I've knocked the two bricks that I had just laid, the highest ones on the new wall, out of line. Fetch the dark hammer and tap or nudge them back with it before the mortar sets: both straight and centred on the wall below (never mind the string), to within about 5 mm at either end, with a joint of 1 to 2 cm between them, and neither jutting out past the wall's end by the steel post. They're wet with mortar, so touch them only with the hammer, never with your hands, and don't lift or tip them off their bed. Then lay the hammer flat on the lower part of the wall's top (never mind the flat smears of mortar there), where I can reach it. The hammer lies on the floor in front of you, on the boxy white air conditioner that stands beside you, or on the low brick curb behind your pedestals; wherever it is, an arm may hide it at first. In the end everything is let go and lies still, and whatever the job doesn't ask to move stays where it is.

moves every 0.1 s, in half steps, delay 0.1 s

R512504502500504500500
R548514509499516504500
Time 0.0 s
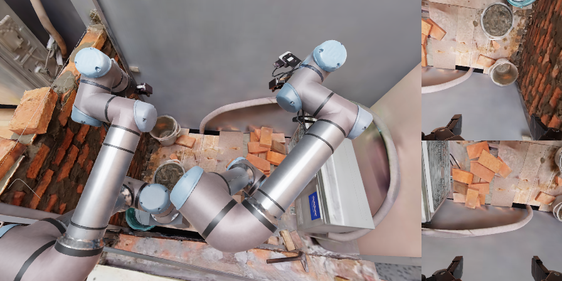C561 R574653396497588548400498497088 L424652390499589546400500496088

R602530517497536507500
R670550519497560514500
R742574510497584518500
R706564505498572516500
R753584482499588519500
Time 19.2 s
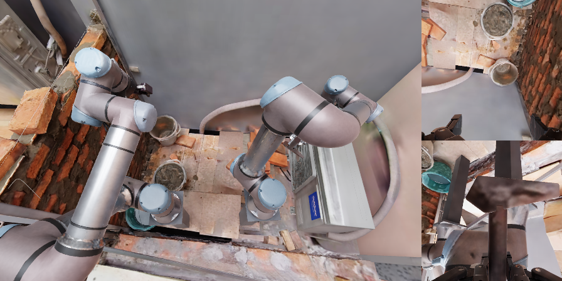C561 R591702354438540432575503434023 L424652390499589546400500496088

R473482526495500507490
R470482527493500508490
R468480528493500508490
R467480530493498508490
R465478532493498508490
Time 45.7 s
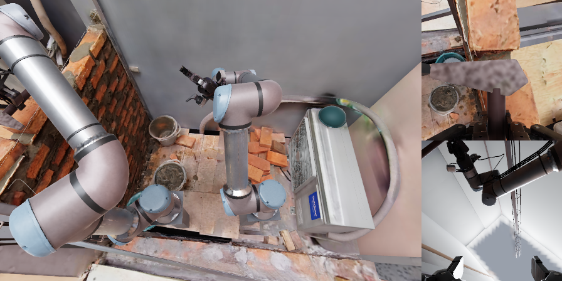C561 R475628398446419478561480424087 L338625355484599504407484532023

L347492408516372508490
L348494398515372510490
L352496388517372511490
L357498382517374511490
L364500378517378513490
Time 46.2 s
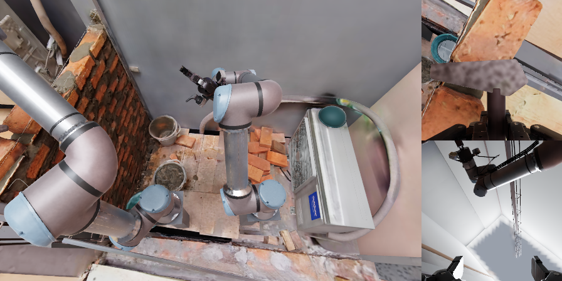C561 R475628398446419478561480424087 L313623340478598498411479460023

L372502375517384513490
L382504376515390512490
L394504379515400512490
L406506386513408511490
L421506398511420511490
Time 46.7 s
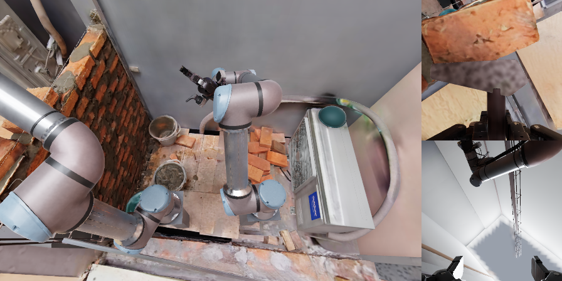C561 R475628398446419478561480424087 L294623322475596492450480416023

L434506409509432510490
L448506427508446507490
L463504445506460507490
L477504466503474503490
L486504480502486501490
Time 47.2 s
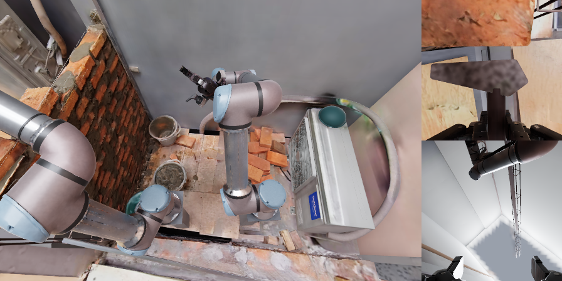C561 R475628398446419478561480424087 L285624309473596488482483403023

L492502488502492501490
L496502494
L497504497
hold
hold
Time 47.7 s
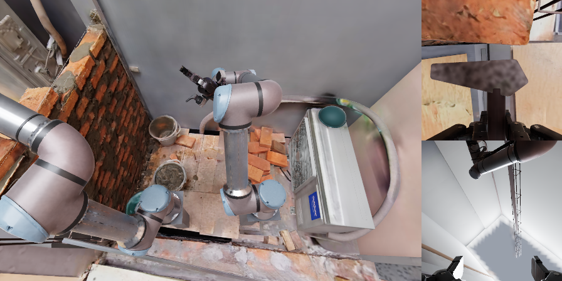C561 R475628398446419478561480424087 L284624307473596488486484402023

hold
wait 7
L502510501
L502522501
L502532501500498500490
L504534501
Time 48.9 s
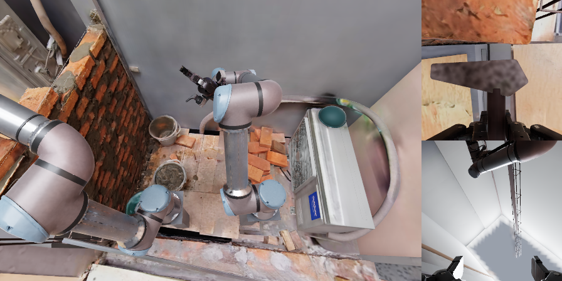C561 R475628398446419478561480424087 L283626307474596488487484402023

L504538501
L502542501
L503544499
L503542499
L504540500
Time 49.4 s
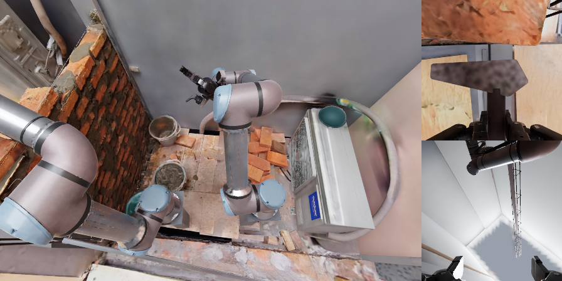C561 R475628398446419478561480424087 L284632308474596487487484402023

L504538500
L506534500
L506530500
L506524500
L511516498
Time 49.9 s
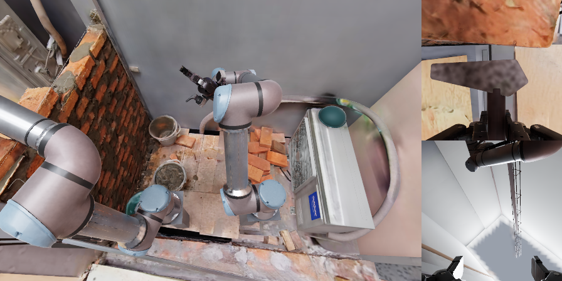C561 R475628398446419478561480424087 L284639308474596487487484402023

L515508499
L518504498
L518500498
L518498498
L518496498
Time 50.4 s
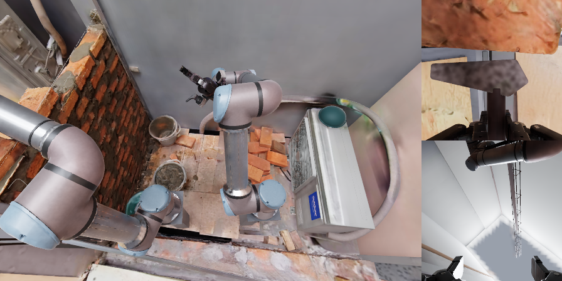C561 R475628398446419478561480424087 L286641307474596487487484402023

L515496499
L515496499
L515496499
L513496499
L513496499
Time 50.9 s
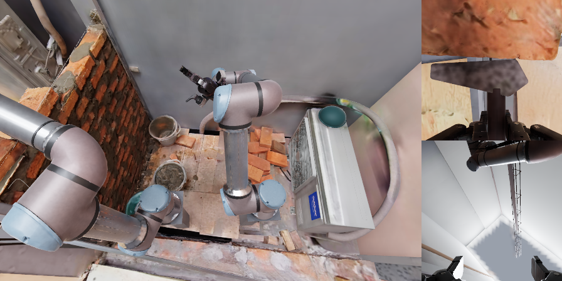C561 R475628398446419478561480424087 L288640307474596487487484402023

L513498499
L511498500
L509498499
L509496499
L509496499
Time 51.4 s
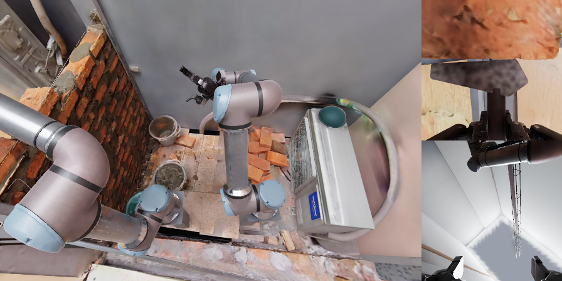C561 R475628398446419478561480424087 L290640307474596487487484402023

L509496499
L509498499
L509498499
L509498499
L509498499
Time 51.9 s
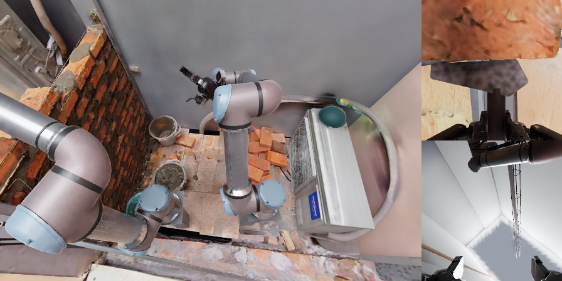C561 R475628398446419478561480424087 L291640307474596487487484402023

L508498501
L506498500
L504498500
hold
hold
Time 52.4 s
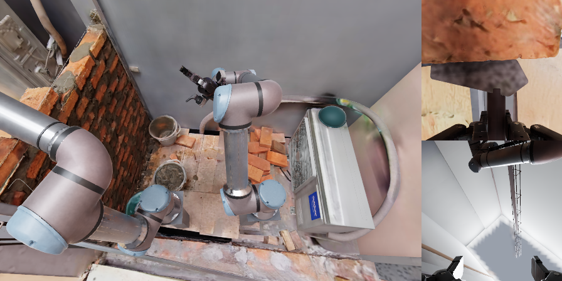C561 R475628398446419478561480424087 L292640307474596487488484402023

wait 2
L505500491500490500490
L511500483500482500490
L509500482500482500490
L508500486500486500490
L495492490500492500490
L485484494
L483442504
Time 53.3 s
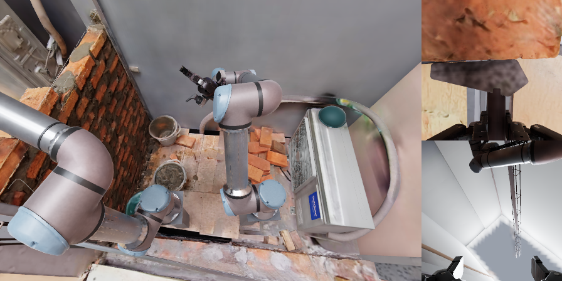C561 R475628398446419478561480424087 L293640305475596486494484401023

L482406513500504500490
L496388544500520500490
L508382574500534500490
L511412568500532500490
L510442553500524500490
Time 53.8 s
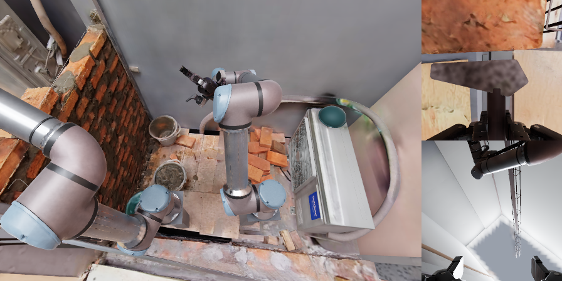C561 R475628398446419478561480424087 L292627309474596487489484402023

L505468532500514500490
L500486517500508500490
L498494510
L498498506
L497500503
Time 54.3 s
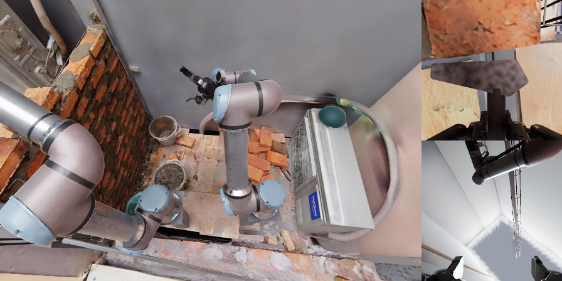C561 R475628398446419478561480424087 L294621314473596489481484403023

hold
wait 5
L498502527500508500490
L495506603499532497490
L501510712500566496490
L520516832498602495490
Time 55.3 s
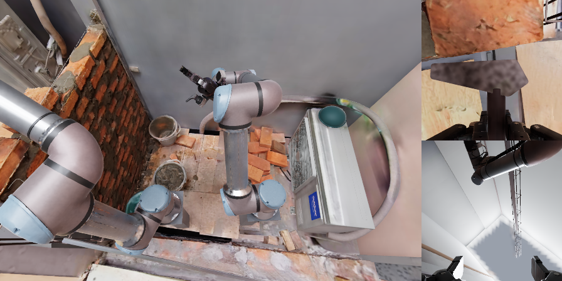C561 R475628398446419478561480424087 L293622318473596491476484404023

L522512793500590496490
L523510722499568497490
L555514769499584497490
L546510706499564497490
L587516790499590497490
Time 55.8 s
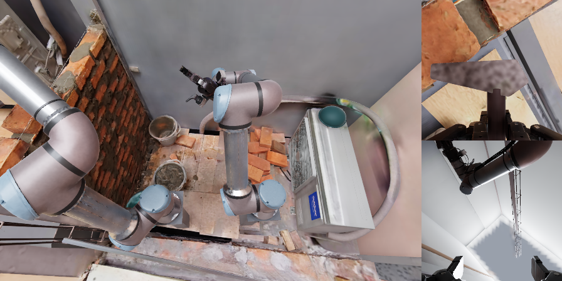C561 R475628398446419478561480424087 L295623355473596501441484421023

L575512727499572497490
L614516776501588498490
L592512708500568500490
L613514722500574500490
L603512686500562500490
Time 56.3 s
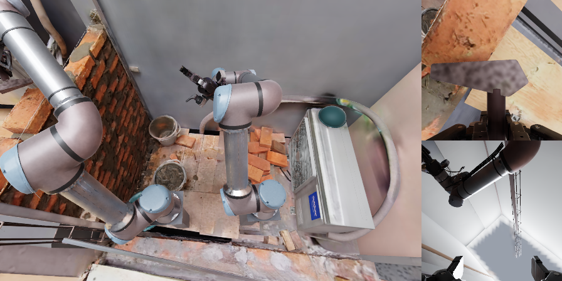C561 R475628398446419478561480424087 L308626396477597512412485455023

L579510637500546500490
L554506589500530500490
L531504548500516500490
L517502523500508500490
L508500512
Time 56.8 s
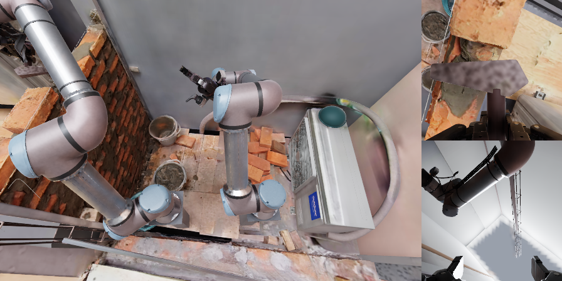C561 R475628398446419478561480424087 L319627415480597516404485475023

L504500506
L503498503
hold
hold
hold
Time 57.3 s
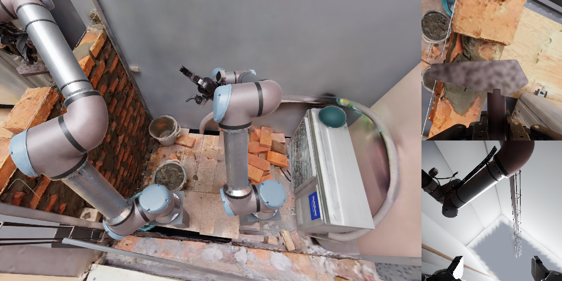C561 R475628398446419478561480424087 L319627416481597517404485477023

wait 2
L498514499
L498526499499500497490
L498536499498500495490
L499542497498498495490
L501538498
L503540499498498495490
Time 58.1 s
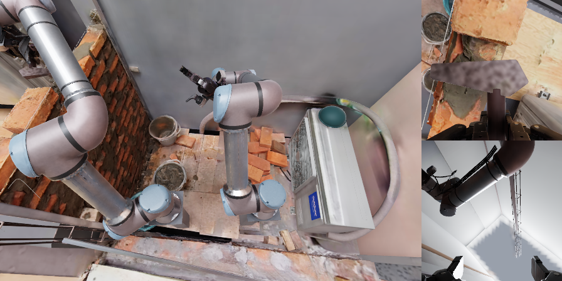C561 R475628398446419478561480424087 L319631416482597516404486477023

L505542498498498495490
L505544498498498493490
L507546498498500493490
L507538498498500495490
L516530497498500495490
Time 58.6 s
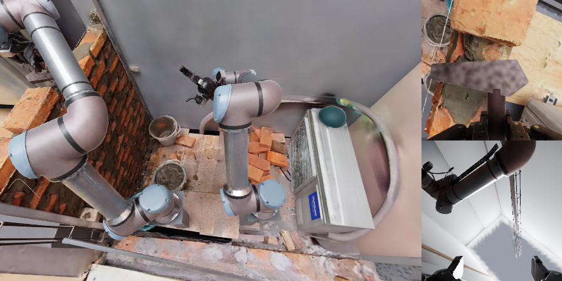C561 R475628398446419478561480424087 L320637416485598514404489476023

L525520497
L534514496498498495490
L540510496
L536508496
L534506494497500497490
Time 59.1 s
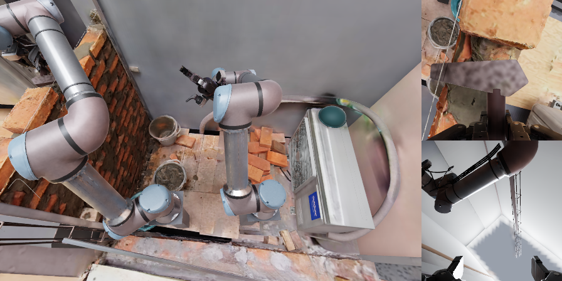C561 R475628398446419478561480424087 L323641416488598513403491476023

L531504492
L529504492499500497490
L528504489
L525502490499500497490
L519502488
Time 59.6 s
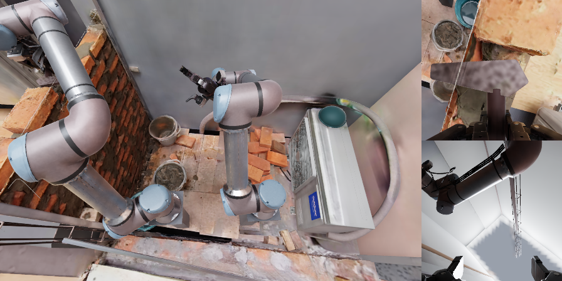C561 R475628398446419478561480424087 L328642415489599512403492476023

L514500486
L508500484
L506500483
L502498484
L501498485
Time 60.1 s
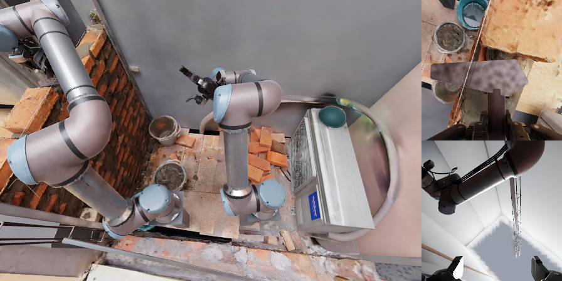C561 R475628398446419478561480424087 L330643413490599511403493476023

L499498485
L500498487
L500498487
L499500487
L500500489
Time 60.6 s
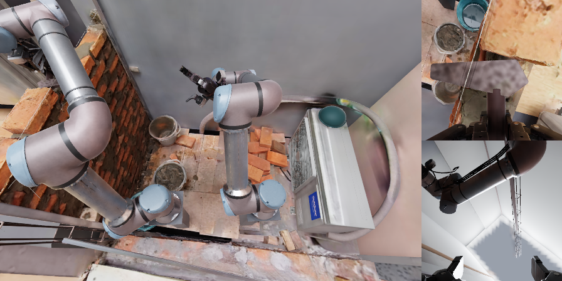C561 R475628398446419478561480424087 L330642412490599511403493476023

L498500489
L500498489
L498498489
L500498489
L500498489
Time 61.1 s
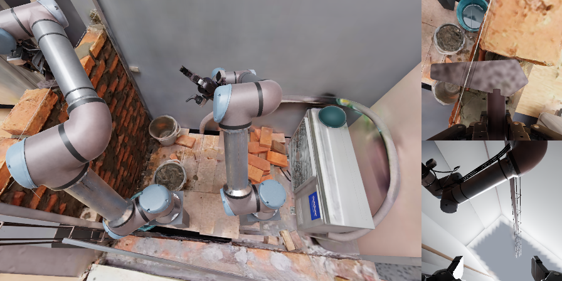C561 R475628398446419478561480424087 L330642410490599511403493476023

L500500487
L499500487
L499500487
L499500491
L498498493
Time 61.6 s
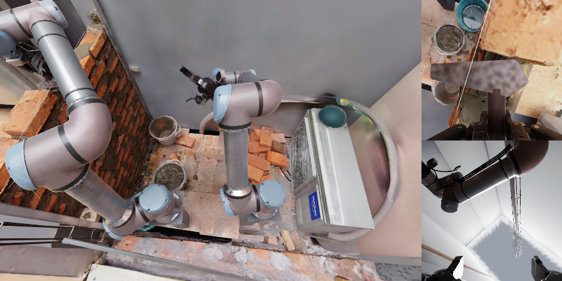C561 R475628398446419478561480424087 L330643409490599511403493476023

L500498496
L500498496
L500498496
L500498496
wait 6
L501502498
L500502496
L500502496
hold
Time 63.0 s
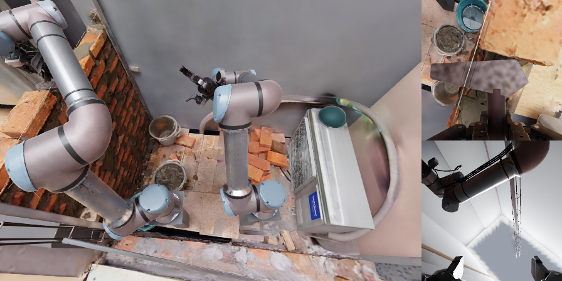C561 R475628398446419478561480424087 L330642408490599511403493476023

L501500509
L502500522
L504500536
L502500535
L502506539499506497490
L502510539495510496490
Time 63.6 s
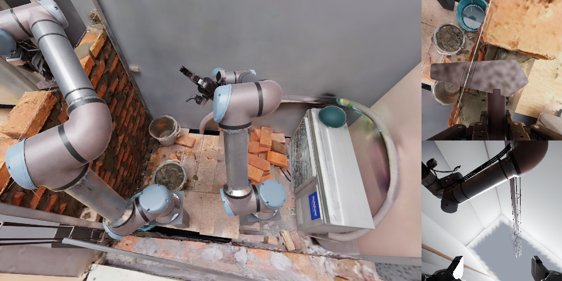C561 R475628398446419478561480424087 L330642410490599511403493476023

L503516544493514495490
L502514535495512496490
L503516537493514495490
L502518539493516495490
L502520541491520495490
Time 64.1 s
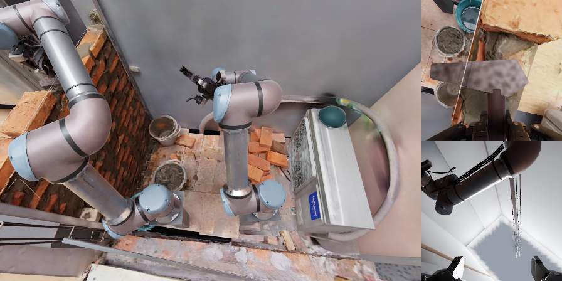C561 R475628398446419478561480424087 L330644415492599509402494481023

L502516535493516495490
L501518537493516495490
L503518537493518495490
L502520539493518495490
L502518535493516495490
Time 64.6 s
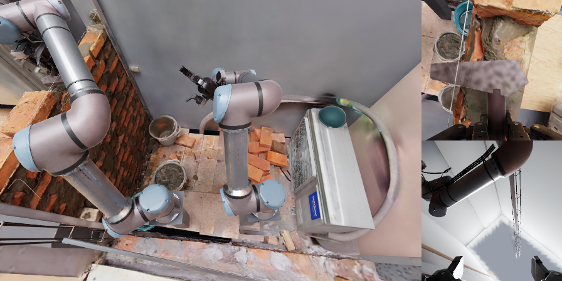C561 R475628398446419478561480424087 L330647420495600506401496490023

L502518533493516495490
L502516533493514495490
L501516530493514495490
L501516530495514496490
L502516529495512496490
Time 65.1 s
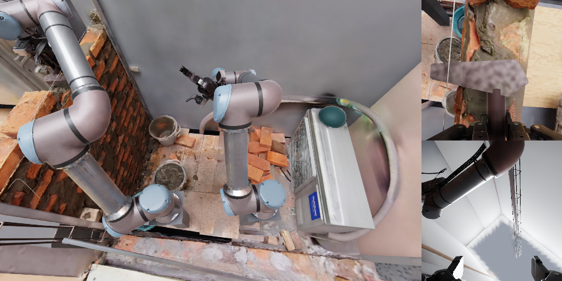C561 R475628398446419478561480424087 L330649425498600503400498498023

L502512522497510497490
L502514518497508497490
L503514516497506497490
L501516513
L501516513
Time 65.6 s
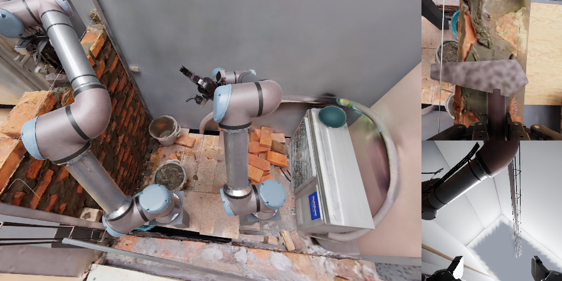C561 R475628398446419478561480424087 L330651427499600501400499503023

L502516511498504499490
L503512510
L501512509
L502514507
L500516506
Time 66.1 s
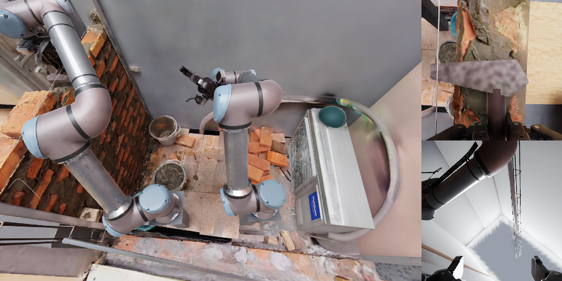C561 R475628398446419478561480424087 L330652428500600500400500505023

L500514504
L500512504
L501510503
L503508503
L503506503
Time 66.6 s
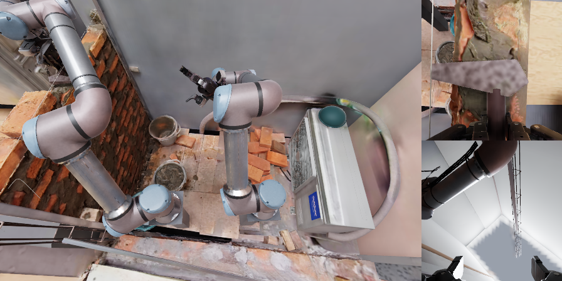C561 R475628398446419478561480424087 L330655429500600500400500505023

L503506503
L501506503
L501508503
L501508503
L501508503
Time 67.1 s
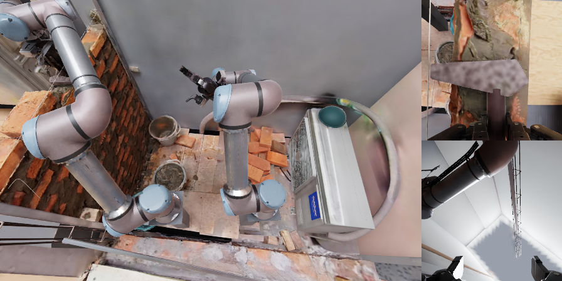C561 R475628398446419478561480424087 L330656429500600500400500505023

L501508503
L501506503
L501504503
hold
hold
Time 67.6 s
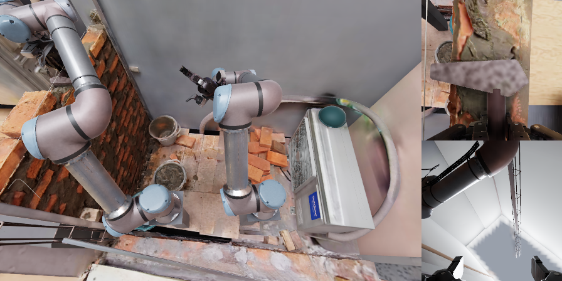C561 R475628398446419478561480424087 L330657429500600500400500505023

hold
L502500501500500500525
L502500501500502500525
L502500501500500500525
L502500501500500500525
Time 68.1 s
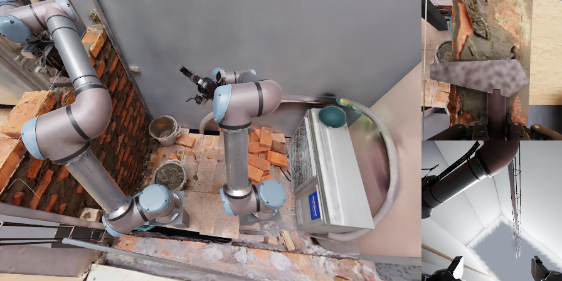C561 R475628398446419478561480424087 L330657429500600500400500505024

L500460500502500501524
L500422500506500502510
L506384500514498508500
L510366502522498510500
L540368500521498517500
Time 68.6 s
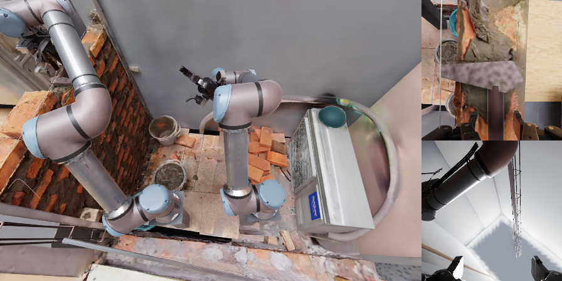C561 R475628398446419478561480424087 L331649429498600502400498505048

L568372496518498522500
L594380495512498526500
L610392492506498528500
L619398491504496529500
L623400491502496529500
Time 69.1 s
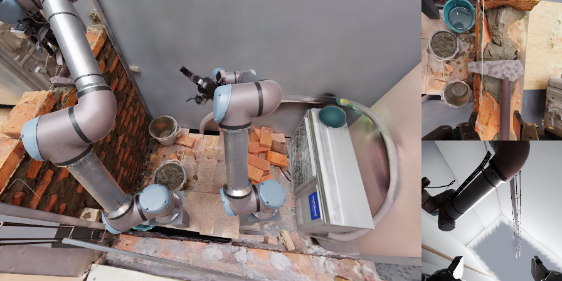C561 R475628398446419478561480424087 L341630429487599510401487504048

L593424492502498522500
L564450494501498513500
L534472496501500509500
L516486497
L507494498
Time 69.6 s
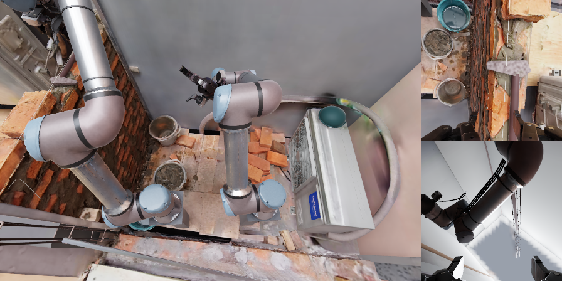C561 R475628398446419478561480424087 L354620428477597512403477503048

hold
hold
hold
hold
hold
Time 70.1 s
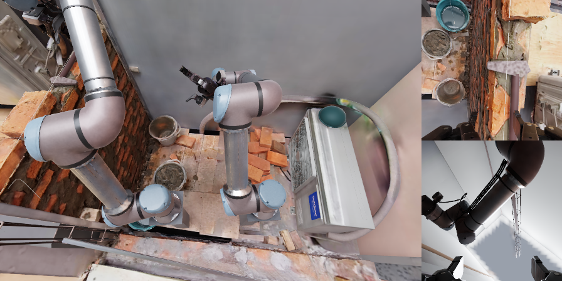C561 R475628398446419478561480424087 L355619428476596511403475503048

hold
hold
hold
hold
hold
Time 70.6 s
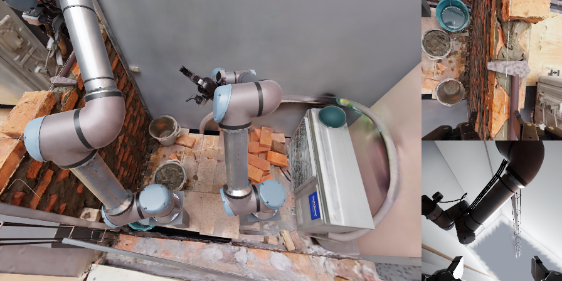C561 R475628398446419478561480424087 L355619428476596511403475503048

hold
hold
hold
hold
hold
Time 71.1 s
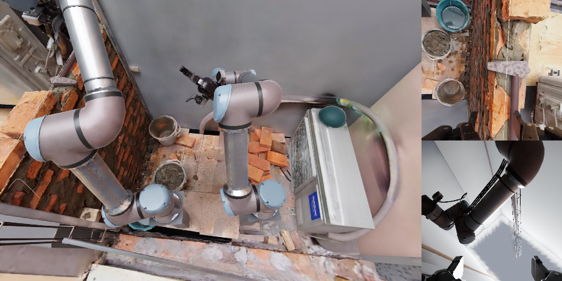C561 R475628398446419478561480424087 L355619428476596511403476503048

done
